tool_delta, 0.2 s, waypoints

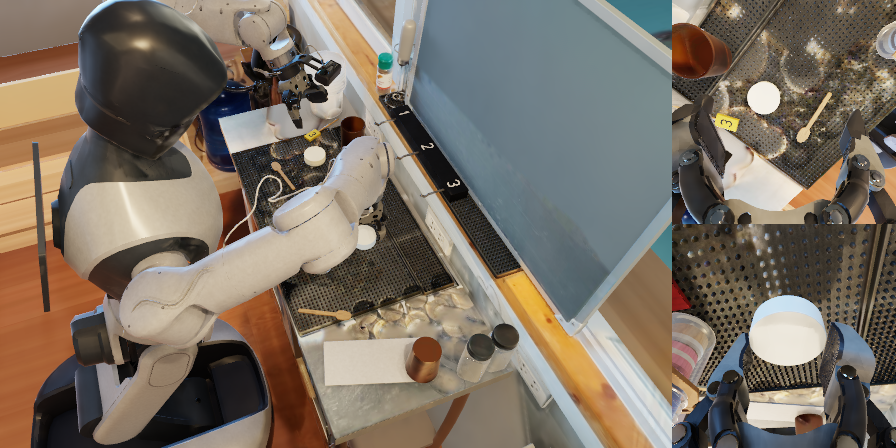R 68 1021 773, 0 100 0, 98 0 19, 59. L -64 881 1047, 42 88 -24, -45 -3 -89, 96. Camera 1082, 0 78 62, 100 0 0

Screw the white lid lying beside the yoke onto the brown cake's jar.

R505495471500502507459 L498511508496512505496
